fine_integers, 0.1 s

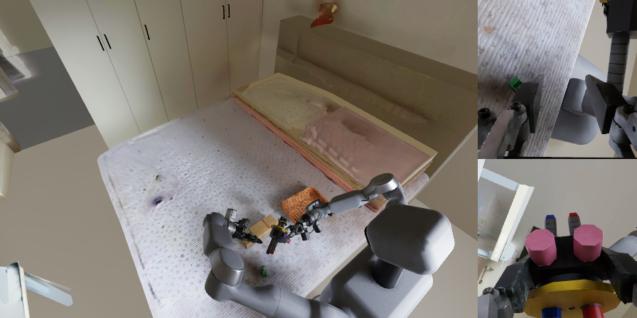R 375 16 323, -3 100 9, -55 -9 83, 64. L 439 118 309, -33 -59 -74, -75 -31 58, 40. Camera 41 520 1495, 56 -40 -73, -58 -81 0
37471,1574,32320,-5703,17995,19781,6404,43899,11765,30858,20805,-11954,161,4009

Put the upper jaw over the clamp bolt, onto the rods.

36990,1490,31852,-4978,18290,20060,4388,44520,12916,29154,21379,-12021,176,4010
